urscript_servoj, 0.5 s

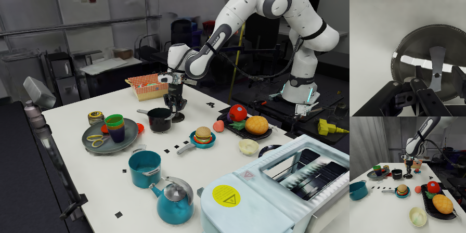R joints -21 45 -7 -96 17 146 -54, 616 -311 26, 10 3 -99, -24 97 0, 39. Camera 1254 546 622, -52 -69 -50, -80 60 -1
servoj([-0.3635, 0.7892, -0.1259, -1.6825, 0.3017, 2.5432, -0.9347])
rq_move(142)

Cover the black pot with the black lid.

servoj([-0.3635, 0.7873, -0.1259, -1.6853, 0.3017, 2.5432, -0.9357])
rq_move(255)
